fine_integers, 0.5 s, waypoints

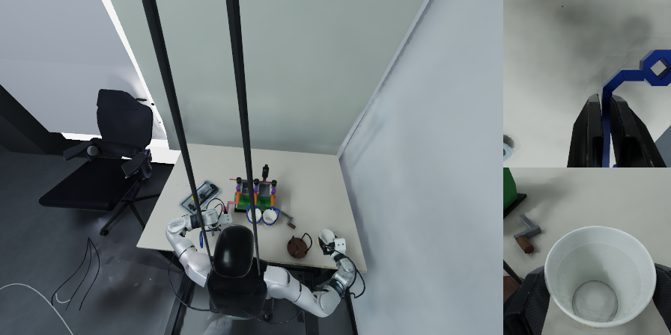R 231 -401 99, 91 23 -35, 25 -97 0, 69. L 237 147 51, 1 -2 -100, -94 -35 0, 7. Camera -124 -46 1026, 63 4 -77, 9 -100 2
23085,-40149,9912,-24530,-3089,-16934,6877,23671,14717,5057,25672,-17854,343,657

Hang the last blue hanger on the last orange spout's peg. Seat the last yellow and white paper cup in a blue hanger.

26163,-37468,13869,-22789,-3492,-16453,6748,24785,11642,7503,24997,-16389,4285,0
